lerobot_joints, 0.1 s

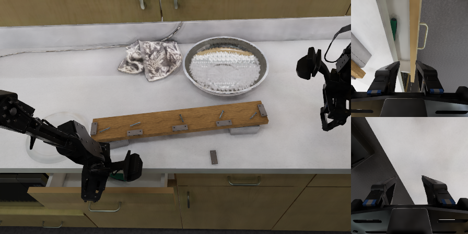R joints -19 27 17 0 46 -81, 375 -438 135, -1 0 -100, 87 -49 -1, 62. L joints -24 40 30 52 23 26, 350 210 19, 19 25 -95, -97 18 -15, 39. Camera -6 -18 715, 61 -3 -79, -13 -99 -6
{"right_j1.pos": -19.1, "right_j2.pos": 27.2, "right_j3.pos": 17.1, "right_j4.pos": -0.1, "right_j5.pos": 46.3, "right_j6.pos": -81.5, "right_grip.pos": 95, "left_j1.pos": -24.1, "left_j2.pos": 39.8, "left_j3.pos": 30.4, "left_j4.pos": 52.0, "left_j5.pos": 23.0, "left_j6.pos": 26.1, "left_grip.pos": 60}

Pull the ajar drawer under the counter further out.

{"right_j1.pos": -19.1, "right_j2.pos": 27.2, "right_j3.pos": 17.1, "right_j4.pos": -0.1, "right_j5.pos": 46.3, "right_j6.pos": -81.5, "right_grip.pos": 97, "left_j1.pos": -23.9, "left_j2.pos": 45.1, "left_j3.pos": 29.2, "left_j4.pos": 55.7, "left_j5.pos": 22.3, "left_j6.pos": 22.5, "left_grip.pos": 61}
